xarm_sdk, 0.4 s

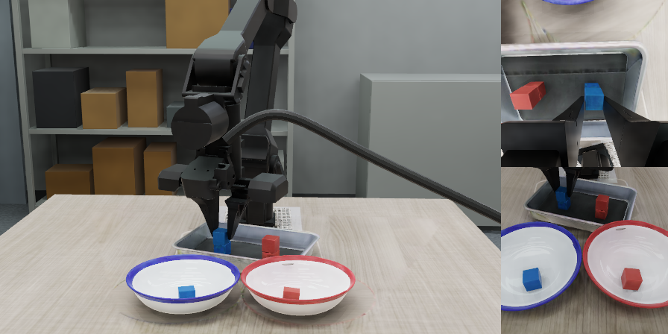R 151 -44 41, -2 1 -100, -35 -94 0, 21. Camera 1031 36 342, -97 -4 -23, -5 100 0
arm.set_servo_cartesian([151.2, -44.4, 41.2, 179.8, 1.4, -20.7])
arm.set_gripper_position(208)

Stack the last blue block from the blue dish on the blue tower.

arm.set_servo_cartesian([153.9, -45.4, 57.3, 180.2, 1.5, -20.4])
arm.set_gripper_position(321)
